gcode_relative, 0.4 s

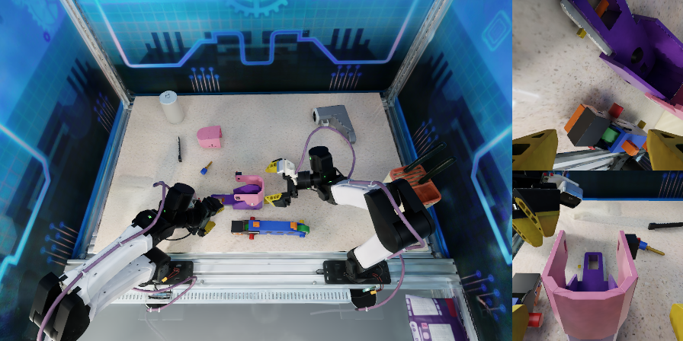R 251 -36 131, 3 96 -26, 100 -3 3, 91. L 161 131 86, 32 -60 -73, 56 -50 66, 60. Camera -164 -8 951, 49 1 -87, 0 -100 -2

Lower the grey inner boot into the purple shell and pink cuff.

T1 G91 G1 X0.2 Y-8.1 Z3.9 A-0.1 B-0.1 C0.1 S93.1
T2 G91 G1 X0.0 Y0.0 Z0.0 A0.0 B0.0 C0.0 S60.0
